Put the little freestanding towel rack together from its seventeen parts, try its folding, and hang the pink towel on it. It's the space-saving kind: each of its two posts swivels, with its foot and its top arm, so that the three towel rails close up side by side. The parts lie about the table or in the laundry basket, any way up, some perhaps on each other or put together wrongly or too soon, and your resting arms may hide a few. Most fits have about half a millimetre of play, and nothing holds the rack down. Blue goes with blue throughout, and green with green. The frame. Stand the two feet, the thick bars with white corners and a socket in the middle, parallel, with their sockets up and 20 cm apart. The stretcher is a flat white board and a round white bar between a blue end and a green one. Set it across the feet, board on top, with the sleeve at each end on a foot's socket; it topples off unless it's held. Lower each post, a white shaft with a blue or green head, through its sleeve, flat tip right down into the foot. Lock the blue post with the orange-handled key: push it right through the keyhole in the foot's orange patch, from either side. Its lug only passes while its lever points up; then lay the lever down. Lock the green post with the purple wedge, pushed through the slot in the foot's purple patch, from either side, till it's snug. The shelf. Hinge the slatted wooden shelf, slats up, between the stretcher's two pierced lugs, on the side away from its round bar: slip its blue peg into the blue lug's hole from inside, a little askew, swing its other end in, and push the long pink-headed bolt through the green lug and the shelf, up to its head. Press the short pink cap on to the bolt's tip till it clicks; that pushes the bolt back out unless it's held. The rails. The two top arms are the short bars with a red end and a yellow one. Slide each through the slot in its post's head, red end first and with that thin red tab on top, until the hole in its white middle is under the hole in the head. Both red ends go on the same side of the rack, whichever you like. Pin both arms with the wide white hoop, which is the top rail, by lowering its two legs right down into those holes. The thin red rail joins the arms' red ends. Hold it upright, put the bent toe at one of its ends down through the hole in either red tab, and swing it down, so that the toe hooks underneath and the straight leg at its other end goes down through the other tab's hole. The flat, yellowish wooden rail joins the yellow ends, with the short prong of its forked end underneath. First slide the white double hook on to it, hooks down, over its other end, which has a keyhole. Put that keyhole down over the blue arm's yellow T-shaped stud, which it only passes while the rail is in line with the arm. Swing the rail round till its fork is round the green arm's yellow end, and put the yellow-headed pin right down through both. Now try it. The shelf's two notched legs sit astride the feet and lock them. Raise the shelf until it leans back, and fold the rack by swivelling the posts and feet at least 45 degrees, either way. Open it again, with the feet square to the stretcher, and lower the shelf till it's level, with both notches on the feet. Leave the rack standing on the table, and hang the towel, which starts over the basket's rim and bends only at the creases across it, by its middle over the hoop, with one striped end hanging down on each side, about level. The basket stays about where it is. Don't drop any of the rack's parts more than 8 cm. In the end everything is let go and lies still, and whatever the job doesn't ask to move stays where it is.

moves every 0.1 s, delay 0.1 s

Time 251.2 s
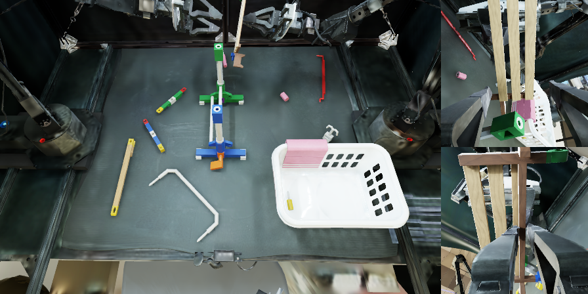C560 R512611409402482508489585552007 L499607400598517493511415449059

L512507497500501500500
L511506498
L512507497
L511506496
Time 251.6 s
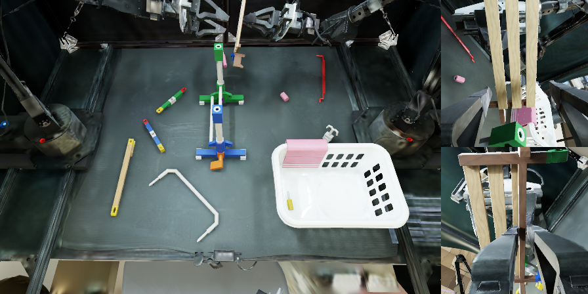C560 R511611409402482508489585552007 L503608399598516493511415449059

L511506497
L511506497
L510507497
L507505497
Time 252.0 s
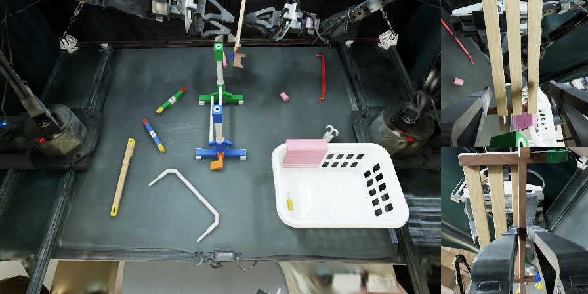C560 R511611409402482508489585552007 L506608399598516493510415449059

L504505497
L503504498
L502505498
L502503497
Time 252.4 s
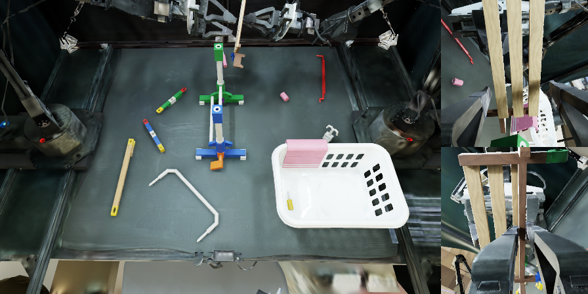C560 R511611409402482508489585552007 L507609399598517493511415449059

hold
hold
hold
hold
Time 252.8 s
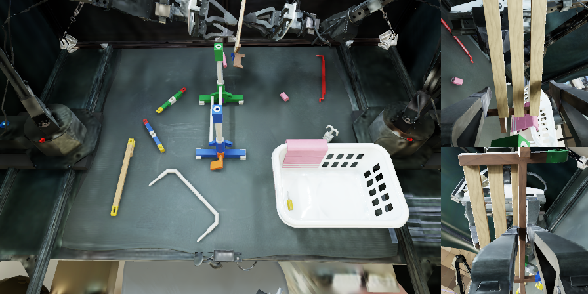C560 R511611409402482508489585552007 L507609398598517492511415449059

hold
L503501500
L506500500
L506501500
L506501500500501501500
L507502500
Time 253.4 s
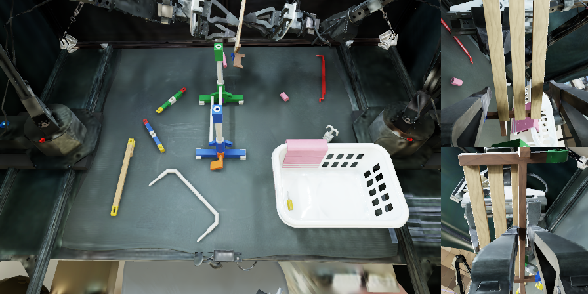C560 R511611409402482508489585552007 L509610398598517492511415449059

L506501500
L504501498
hold
hold
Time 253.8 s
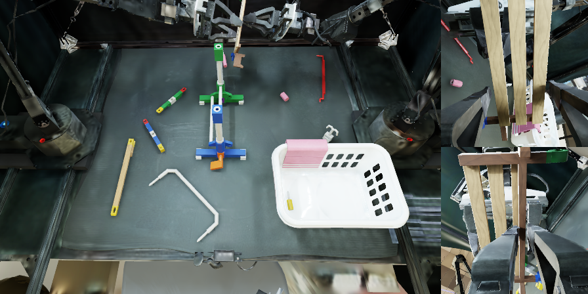C560 R511611409402482508489585552007 L511610398598518491511415448059

hold
hold
hold
hold
hold
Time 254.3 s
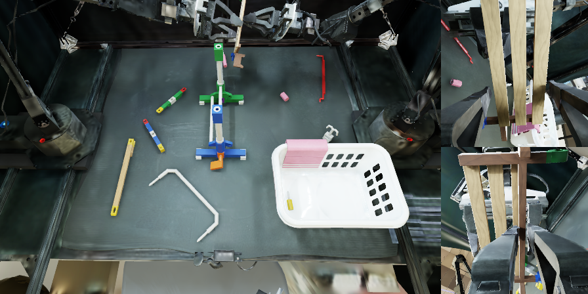C560 R511611409402482508489585552007 L511610398598518491511415449059

L500499500500500500460
L499500500500500500460
L500499500500500500460
L500499500500500500460
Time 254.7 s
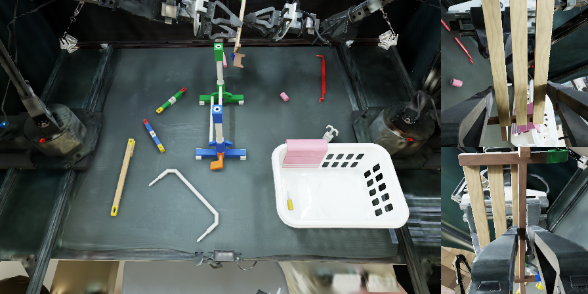C560 R511611409402482508489585552007 L511610398598518491511415449053

L499499500500500500460
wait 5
R500501500500500500514
R500500500500500500510
R500500500500500500506
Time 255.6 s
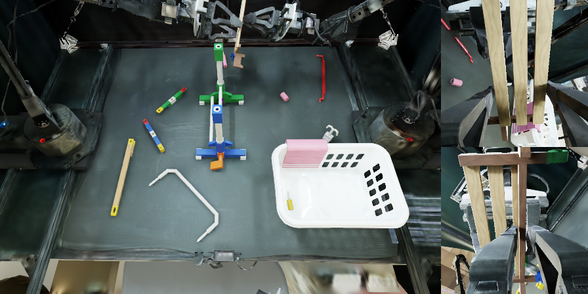C560 R511611409402482508489585552012 L511610398598518491511415449053

hold
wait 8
R513503499
R526505498 L501501500
R535496493500499500500
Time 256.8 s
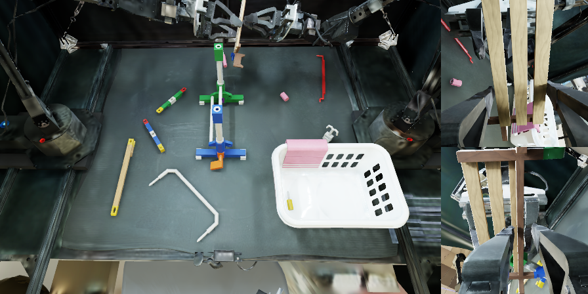C560 R514612409402483508489585551016 L511610398598518491511415449053

R537485488500497500500
R527483487500497500500
R520480483500496498540
R517476478499495497540
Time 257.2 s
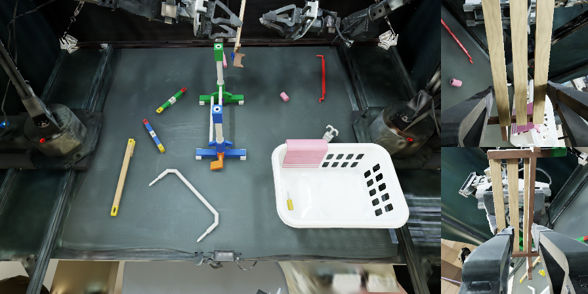C560 R525608406402483506488585551022 L511610398598518491511415449053

R518471474499494497531
R514480482499496497512
R514483482500497496500
R516481477500497494500
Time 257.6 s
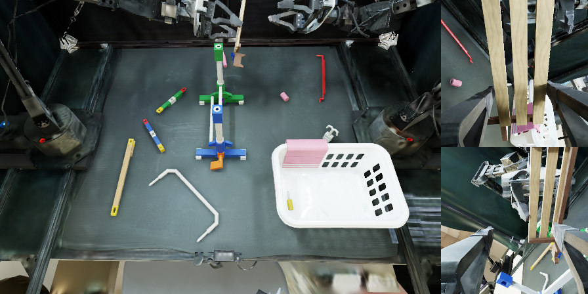C560 R530599399401486499488586550059 L511610398598518491511415449053

R519478473501497493500
R515485481500499495500
R512487480501503491500
R512486475502507486500
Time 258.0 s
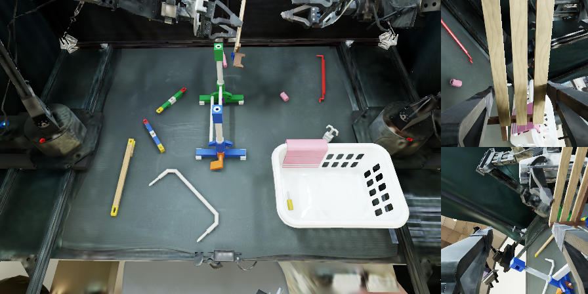C560 R535592391400493497492586551059 L511610398598518491511415449053

R509489481503506489500
R497492492504509492500
R487492502503513493500
R477491506503514494500
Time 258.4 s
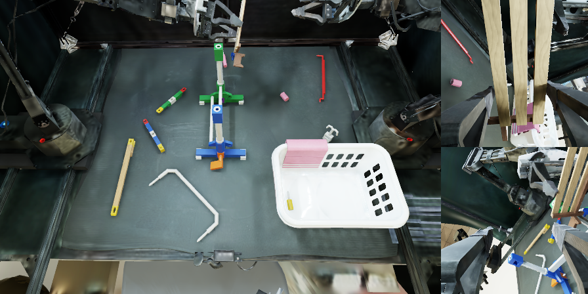C560 R538587386400505507508583555059 L511610398598518491511415449053

R471489510503514495500
R467493509502514495500
R464497506501513494500
R465503500500512491500
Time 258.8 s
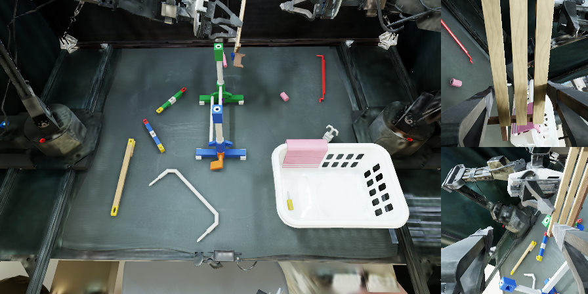C560 R529585388404511524523580555059 L511610398598518491511415449053

R467506495499511489500
R472510487499511487500
R475513481500510486500
R482517473500508484500
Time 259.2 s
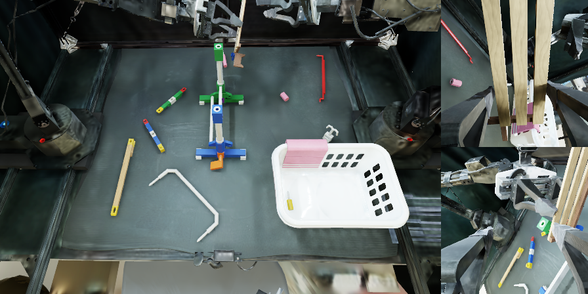C560 R519589385410524537542575551059 L511610398598518491511415449053

R487519467498508483500
R492512476499505488500
R497511475501504487500
R501513473502504486500
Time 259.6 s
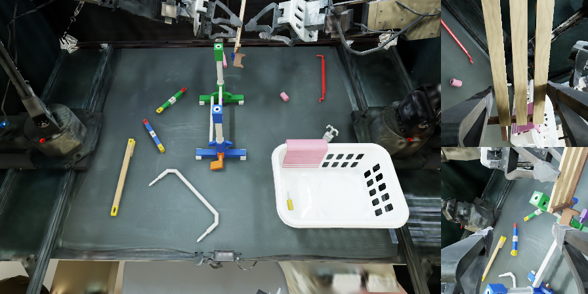C560 R516595375420541543559566547059 L511610398598518491511415449053

R501513470502503486500
R504511469502501487500 L512494507501495498490
R507510472503502486500 L525488512502491497490
R509510469503502485500 L534483514502489497490
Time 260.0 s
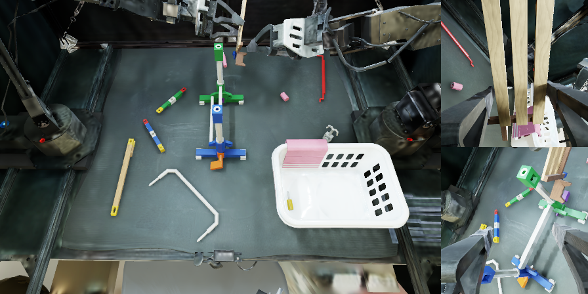C560 R518601365429553547571554546059 L513609400598517495512415448053

R505505478502501491500 L524488509502492498490
R506506479503500491500 L525488508501491499490
R509506477504501489500 L530487508499489499490
R511508470504501486500 L536484509499487499490
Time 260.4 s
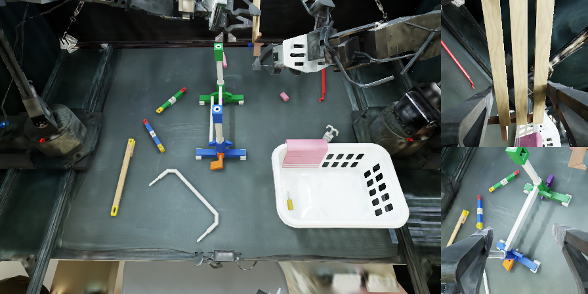C560 R522605357438561549578542546059 L523605404599515507517416449053

R507504478503500491500 L525488503500492499490
R507506477505500490500 L526492498497491501490
R508509472507501487500 L531495497494489504490
R508508471507500487500 L530496494494489504490
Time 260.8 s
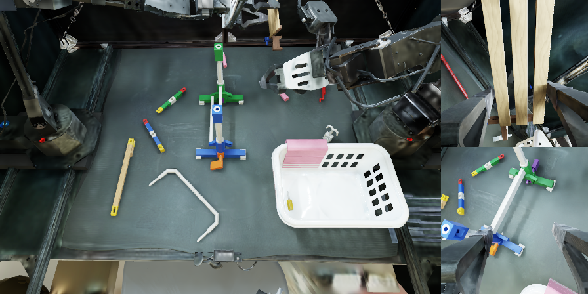C560 R526608349448568553584528547059 L533603405597516520524415453053

R500512470508501489500 L524503487494492506490
R492517471509503491500 L518510484492493508490
R489519471509503492500 L514513486493493509490
R481520477508503495500 L509514485493495509490
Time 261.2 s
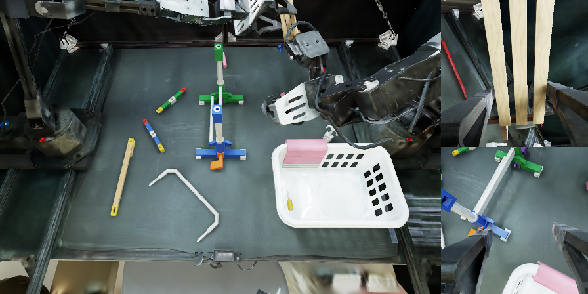C560 R527615338460570560587509548059 L542606401592527528536414464053

R474521484507504499500 L505516483493496510490
R470523488507504501500 L503518482493497510490
R477515492505503502500 L501511487495498507490
R479517492505502502500 L499512486496499508490
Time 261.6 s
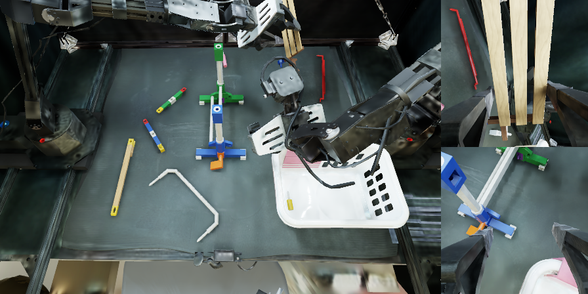C560 R520624333466567566589501545059 L544613394586541529548416474053

R477521493505503502500 L496514485496499509490
R474526491506503502500 L496519481495500511490
R479517494505502502500 L497512485496500507490
R488506497503501502500 L494515483495500509490
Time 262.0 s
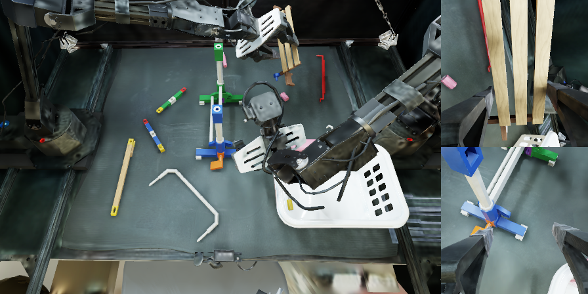C560 R513633330468563571590498543059 L543620389580553527558421480053

R493497499501501503500 L490519481495500511490
R495494500501501504500 L490519481495501511490
R496494500501501503500 L488520478495502512490
R497494500501501503500 L485522477494501513490
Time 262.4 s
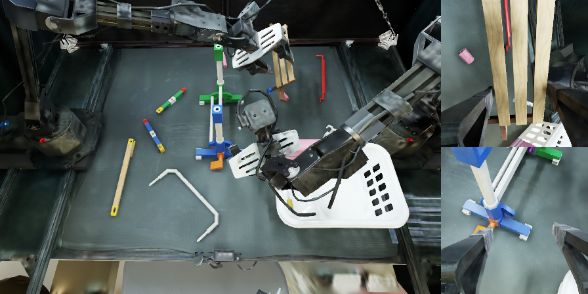C560 R511635329468562571590497543059 L539628382572565522569429485053

R497493500500501503500 L486519479495501512490
R498495500 L485519476495502512490
R498496500 L482520475494503513490
R499497500 L482518477495503512490
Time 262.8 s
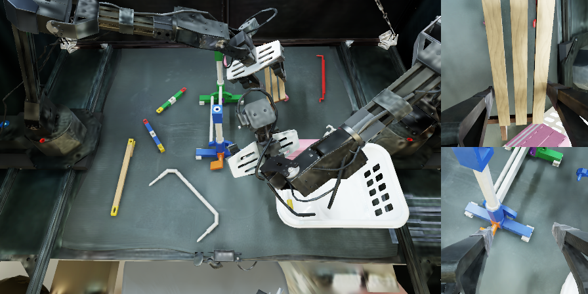C560 R511634329468562572591499542059 L534637373561578515579440489053

L480519475494504512490
L478520475494504512490
L477521476494503512490
L484514484497502509490
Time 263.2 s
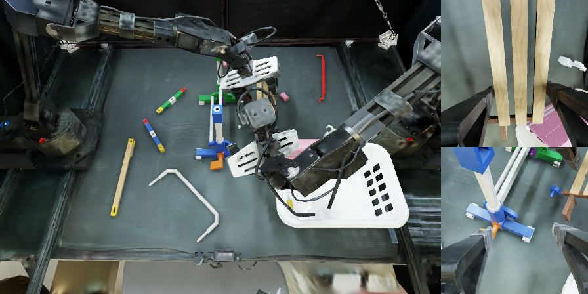C560 R511634329467561572591499542059 L528643364550586506586450490053

L485513491498502506490
L485514496499501504490
L485514498499500503490
L487510499
